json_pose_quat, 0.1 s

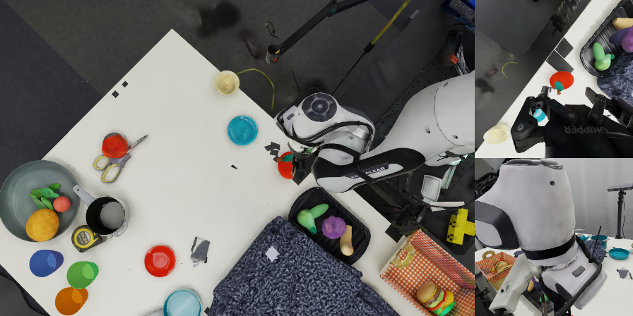R 325 -282 109, 14 12 -98, 77 62 18, 88. Camera 551 -309 1215, -10 -9 -99, -67 74 0
{"arm": {"position": [0.325, -0.282, 0.109], "rotation": [0.037, 0.430, 0.898, 0.084], "gripper": 0.088}}

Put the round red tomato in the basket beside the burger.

{"arm": {"position": [0.332, -0.287, 0.064], "rotation": [0.033, 0.443, 0.893, 0.072], "gripper": 0.089}}
